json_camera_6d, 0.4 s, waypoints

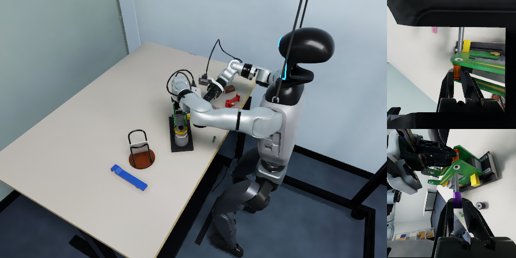R 42 -110 1117, -64 74 -21, -6 23 97, 16. L -61 -103 1099, -4 35 94, 9 93 -34, 14. Camera 843, 1 -69 -73
{"right": {"position": [0.042, -0.110, 1.117], "rotation": [-0.764, -0.637, 0.103, -0.060, 0.230, 0.971], "gripper": 0.016}, "left": {"position": [-0.061, -0.103, 1.099], "rotation": [0.995, -0.073, 0.073, 0.093, 0.935, -0.343], "gripper": 0.014}}

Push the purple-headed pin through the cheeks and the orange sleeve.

{"right": {"position": [0.042, -0.111, 1.117], "rotation": [-0.764, -0.637, 0.103, -0.061, 0.231, 0.971], "gripper": 0.000}, "left": {"position": [-0.061, -0.100, 1.099], "rotation": [0.994, -0.076, 0.073, 0.097, 0.934, -0.345], "gripper": 0.000}}
